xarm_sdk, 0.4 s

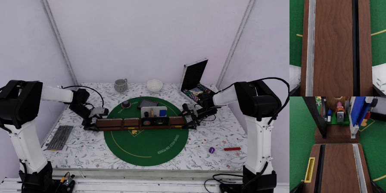R 363 -209 14, -5 86 -51, 100 6 0, 86. L 332 281 14, 3 -50 -87, -100 -7 0, 86. Camera -167 -1 655, 76 2 -65, 2 -100 0
right.set_servo_cartesian([363.3, -208.5, 14.4, -179.7, -59.1, 93.0])
right.set_gripper_position(772)
left.set_servo_cartesian([332.2, 281.3, 14.2, -180.0, -29.8, -86.2])
left.set_gripper_position(772)

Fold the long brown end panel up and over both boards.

right.set_servo_cartesian([363.2, -203.9, 29.9, -180.2, -44.8, 93.4])
right.set_gripper_position(672)
left.set_servo_cartesian([332.1, 281.4, 14.2, -180.1, -29.8, -86.1])
left.set_gripper_position(728)
